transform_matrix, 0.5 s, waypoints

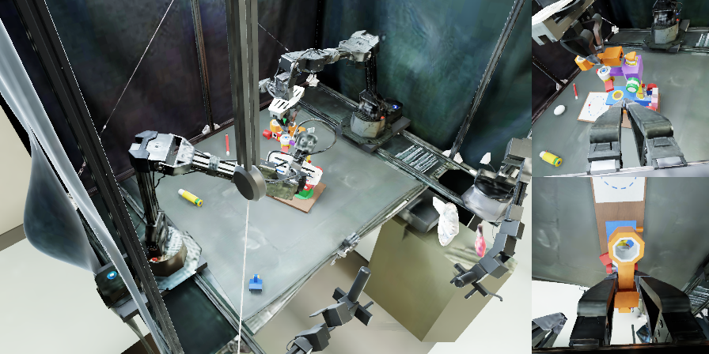R 9 -25 268, -1 0 -100, 29 -96 -1, 20. L -109 58 269, 61 -71 -35, -79 -55 -26, 0. Camera -682 661 1017, 54 -46 -71, -66 -75 0
right matrix: 0.957 0.289 -0.006 0.009 0.289 -0.957 0.004 -0.025 -0.004 -0.006 -1.000 0.268; gripper: 0.020
left matrix: 0.005 -0.793 0.610 -0.109 -0.436 -0.551 -0.712 0.058 0.900 -0.262 -0.348 0.269; gripper: 0.000

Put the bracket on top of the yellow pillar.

right matrix: 0.955 0.297 -0.005 -0.003 0.297 -0.955 -0.002 -0.028 -0.006 0.000 -1.000 0.268; gripper: 0.000
left matrix: 0.011 -0.791 0.612 -0.110 -0.440 -0.553 -0.707 0.059 0.898 -0.261 -0.354 0.269
